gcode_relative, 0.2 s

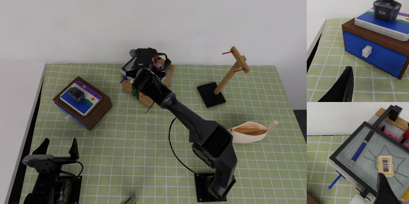R 433 -16 238, 68 2 -73, 1 -100 -1, 35. L 163 299 148, 98 -2 -21, 0 -100 6, 100. Camera -9 4 851, 44 -8 -90, -2 -100 7

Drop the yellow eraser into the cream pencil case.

T1 G91 G1 X2.1 Y2.0 Z-0.7 A0.1 B0.0 C-0.4 S35.2
